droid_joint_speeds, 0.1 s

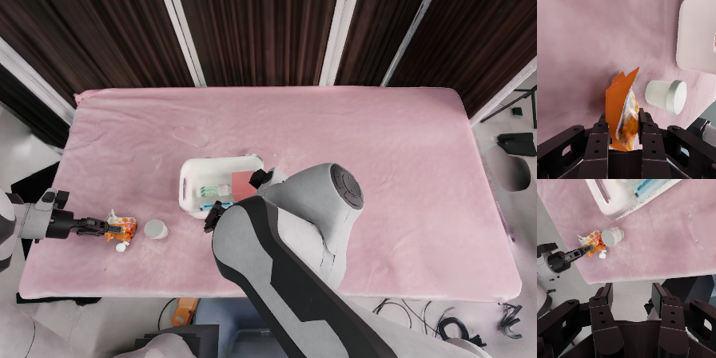R joints 28 -30 12 -160 66 139 -32, 281 78 262, -2 66 -75, -40 -70 -60, 42. L joints 20 29 26 -128 -45 105 33, 342 435 47, 1 -75 -66, 2 -66 75, 23. Camera 146 -40 862, 40 2 -92, -1 -100 -3

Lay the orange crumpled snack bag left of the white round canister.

[0.00, 0.00, 0.00, 0.00, 0.00, 0.00, 0.00, 0.50, 0.00, 0.00, 0.00, 0.00, 0.00, 0.00, 0.00, 0.94]
